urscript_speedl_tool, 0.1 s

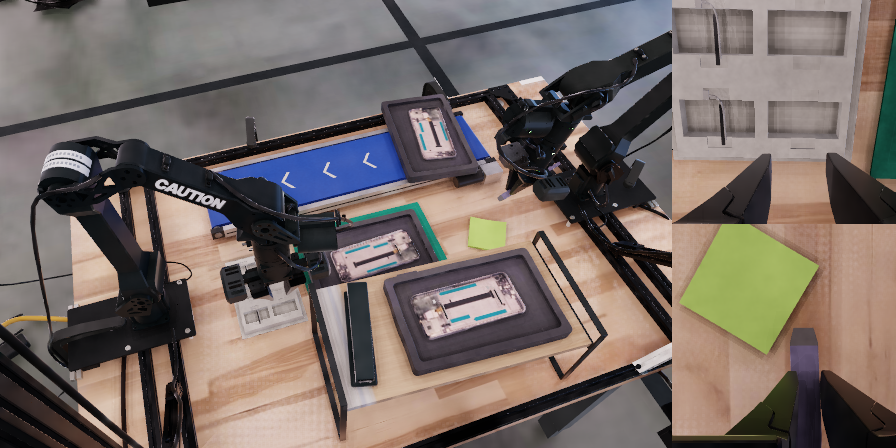R 355 798 688, -24 97 -7, -32 -1 95, 9. L -103 821 460, 0 100 0, 95 0 31, 23. Camera 894, 0 80 60, 100 0 0

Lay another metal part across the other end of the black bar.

speedl(in_tool([0.000, 0.000, 0.000, 0.00, 0.00, 0.00]), a=5) # right
rq_move(255) # right
speedl(in_tool([0.013, -0.109, 0.048, 0.00, -0.02, 0.03]), a=5) # left
rq_move(179) # left
